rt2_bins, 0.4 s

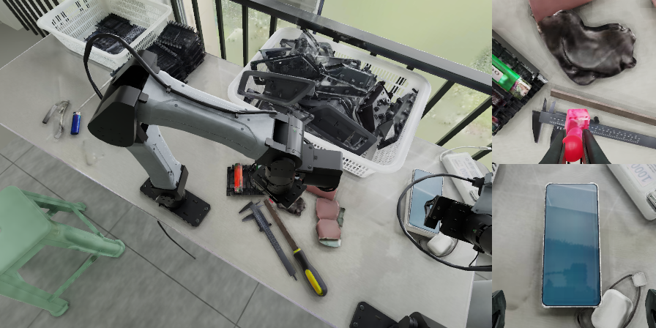R 270 -276 135, 60 13 -79, 21 -98 -1, 95. L 122 69 99, 10 0 -100, -21 -98 -2, 11. Camera -114 2 695, 39 26 -88, 54 -84 -1

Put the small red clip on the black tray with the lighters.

0 128 128 128 128 128 128 7 135 159 134 129 128 184 255
